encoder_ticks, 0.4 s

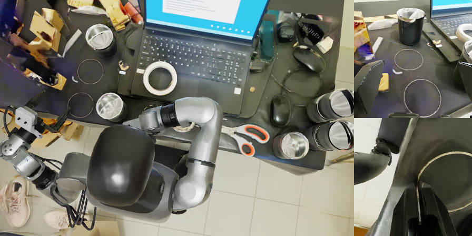R joints -108 -20 91 -22 79 70 6, 155 4 13, -2 4 -100, 92 39 0, 2. L joints 12 18 78 -41 -23 51 -82, 153 285 135, 90 -33 -28, -33 -94 4, 82. Camera 90 -81 1007, 11 2 -99, 22 -98 0
825,1819,3079,1795,2946,2845,2113,2,2188,2256,2940,1580,1782,2623,1116,82

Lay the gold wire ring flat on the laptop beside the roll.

739,1776,3007,1757,3028,2885,2149,0,2188,2256,2940,1580,1782,2623,1116,82
